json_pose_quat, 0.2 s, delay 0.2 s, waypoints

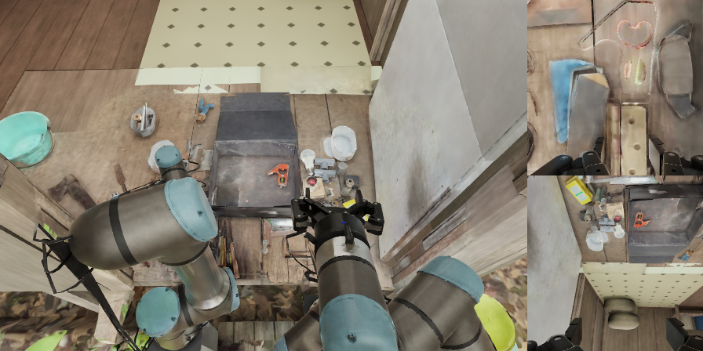R 146 -164 566, 86 -10 -50, 9 100 -5, 87. L 410 252 19, 0 0 -100, -4 -100 0, 50. Camera -145 -39 1086, 54 1 -84, 0 -100 -1
{"right": {"position": [0.146, -0.164, 0.566], "rotation": [0.499, 0.025, 0.865, -0.042], "gripper": 0.087}, "left": {"position": [0.410, 0.252, 0.019], "rotation": [0.001, -1.000, 0.022, 0.002], "gripper": 0.050}}

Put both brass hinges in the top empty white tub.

{"left": {"position": [0.408, 0.254, 0.021], "gripper": 0.003}}
